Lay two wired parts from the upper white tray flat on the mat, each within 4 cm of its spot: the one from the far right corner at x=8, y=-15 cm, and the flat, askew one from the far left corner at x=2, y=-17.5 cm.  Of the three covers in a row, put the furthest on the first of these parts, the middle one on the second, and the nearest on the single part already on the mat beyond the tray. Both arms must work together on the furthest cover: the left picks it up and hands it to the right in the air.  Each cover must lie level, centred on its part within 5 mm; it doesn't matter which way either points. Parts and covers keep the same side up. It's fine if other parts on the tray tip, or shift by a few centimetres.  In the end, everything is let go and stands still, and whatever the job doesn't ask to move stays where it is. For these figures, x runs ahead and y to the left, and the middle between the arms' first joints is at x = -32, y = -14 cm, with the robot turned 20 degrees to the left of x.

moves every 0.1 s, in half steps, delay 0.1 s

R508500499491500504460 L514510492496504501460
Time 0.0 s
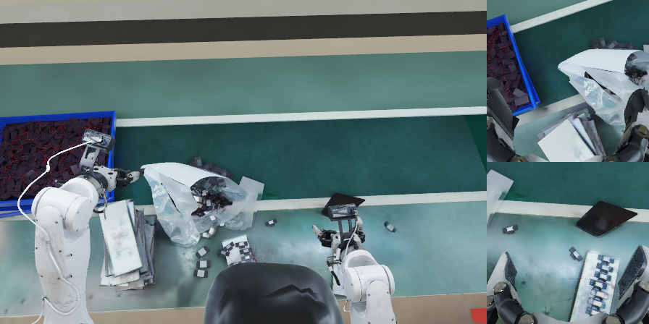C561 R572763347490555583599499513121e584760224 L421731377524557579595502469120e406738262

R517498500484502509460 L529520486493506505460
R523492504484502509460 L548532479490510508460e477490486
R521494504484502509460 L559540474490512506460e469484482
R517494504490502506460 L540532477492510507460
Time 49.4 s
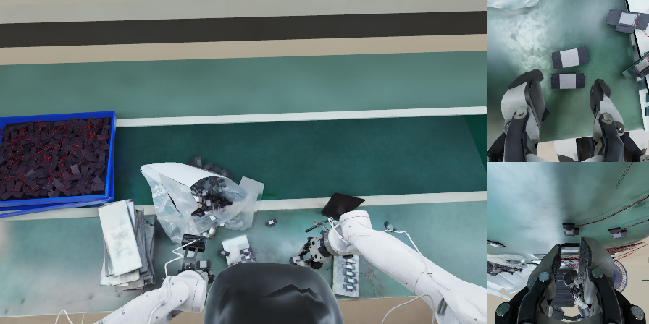C561 R553800325456590495513500401020e621709273 L470802319507589546599499486048e401740249

hold
R500506500 L498510501
R500512500 L498518501502498499500
R501514497 L497522499e519522473
R501512497 L499518498498498501500e524526469
R501510497e497488508 L500514496
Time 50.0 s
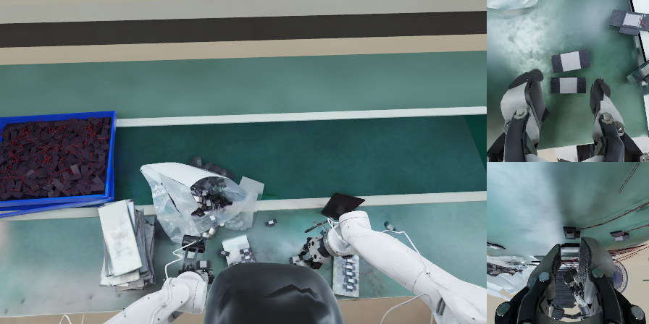C561 R553802326456590495513500401020e620709273 L470806319507588547599499487048e403742246

R501510497e496486510 L499512498
R502510499 L498514501
R501510502 L500516500e520520470
R502508499 L500510500e523522467
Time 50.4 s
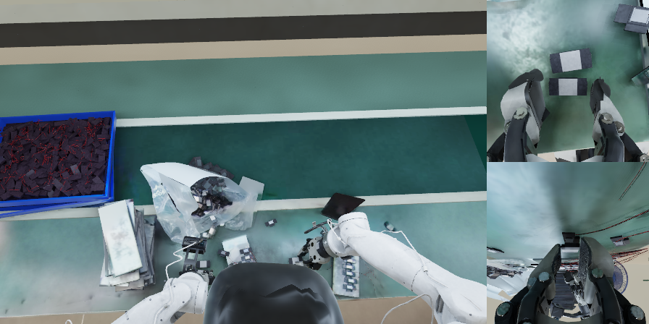C561 R553804326456590495513500401020e620708275 L470808320506588547599500487048e406744243

R503506497 L500508494
R501504497e500492504 L497502499
Re500492504
hold
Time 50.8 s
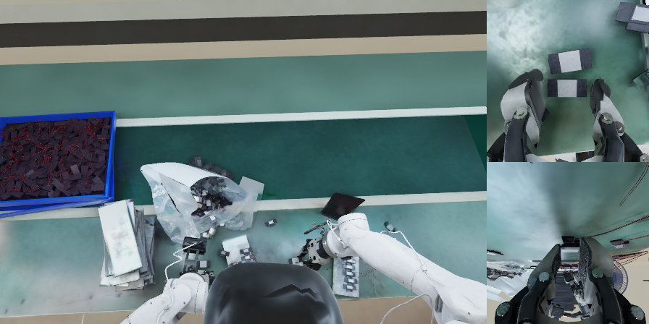C561 R553805325456590494513500401020e619708275 L470809319507588546599499487048e408746240

hold
hold
hold
R500500500500500500514 L498502501500500500460
R500500500500500500513 L500502500500500500460
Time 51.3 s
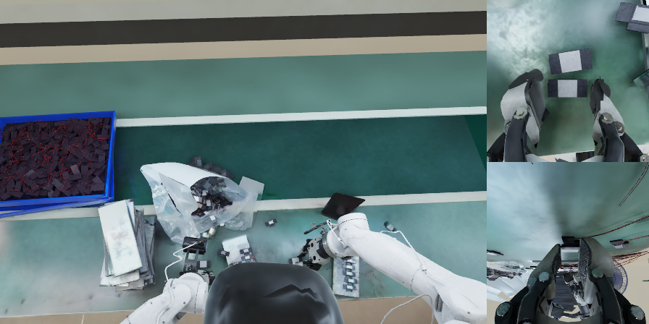C561 R553805325456590495513500401021e619708275 L470809319507588546599499487042e408746240

R500500500500500500510 L499502498500500500460
L499502498500500500460
L499502498500500500460
hold
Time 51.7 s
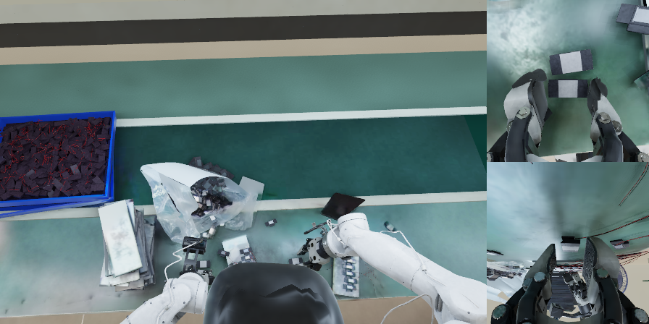C561 R553805325456590495513500401031e620707275 L470809319507588547599499488042e408746241

hold
R503484501 L501484497
R504468500 L501468497
R520448503 L505448507
R530438505 L509442512e508504510
R523460508 L508462510e512508502
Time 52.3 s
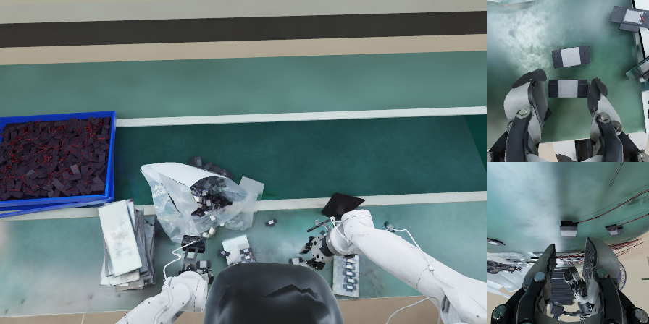C561 R556796325456590494513500401031e622704274 L470801319506589546599500487042e407745242

R508486503 L509484505
hold
L503496501
L503496501
